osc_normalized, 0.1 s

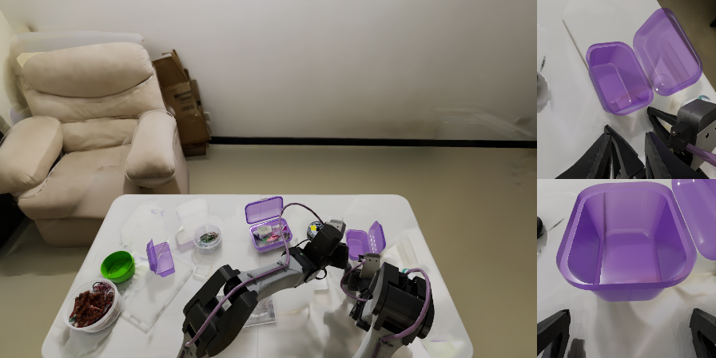R 368 -333 20, 89 -8 -45, -10 -99 -3, 79. L 367 -250 138, 49 -65 -58, -48 -75 45, 21. Camera -55 -18 911, 68 0 -73, 0 -100 0

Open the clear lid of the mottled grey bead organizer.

[-0.011, 0.003, 0.036, 0.006, 0.025, 0.002, -1.00, -0.040, 0.043, 0.013, 0.015, 0.002, 0.032, 0.35]
